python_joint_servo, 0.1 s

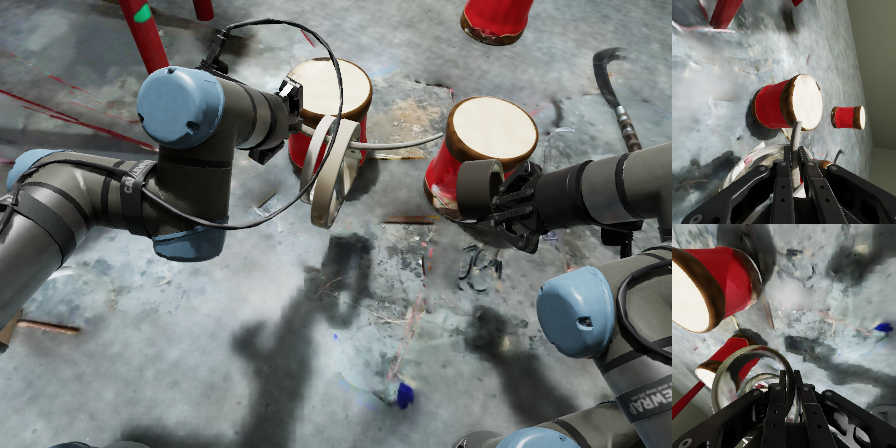R joints -76 -53 -131 -57 108 115, 346 -274 301, 35 39 -85, -94 18 -30, 13. L joints -100 -79 -121 -27 78 -69, 502 24 332, 64 -31 -70, 54 -46 70, 13. Camera -2 -4 847, 52 -6 -85, -3 -100 5
right.servo_j([-1.332, -0.931, -2.289, -1.003, 1.887, 2.003])
right.gripper.move(0.013)
left.servo_j([-1.752, -1.386, -2.104, -0.467, 1.366, -1.200])
left.gripper.move(0.013)

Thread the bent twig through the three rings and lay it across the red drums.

right.servo_j([-1.447, -1.000, -2.259, -0.848, 2.103, 2.011])
right.gripper.move(0.000)
left.gripper.move(0.000)
